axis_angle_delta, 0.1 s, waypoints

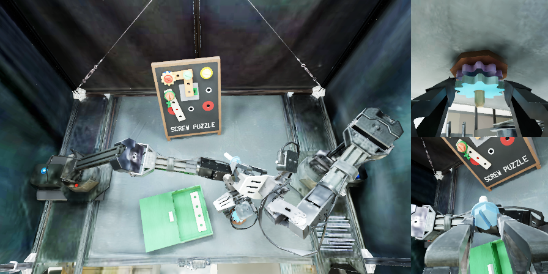R -73 -111 357, 77 45 -46, 6 -76 -65, 23. L -154 -149 25, -51 -24 -82, 43 -90 0, 51. Camera -286 -20 962, 44 -1 -90, -1 -100 0

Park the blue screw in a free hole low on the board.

right position: 0.0 0.0 -0.1; rotation: 0.56 0.80 -0.19 0.4; gripper: 0.0
left position: 0.4 -0.6 0.4; rotation: -0.74 0.32 0.59 2.3; gripper: 1.1
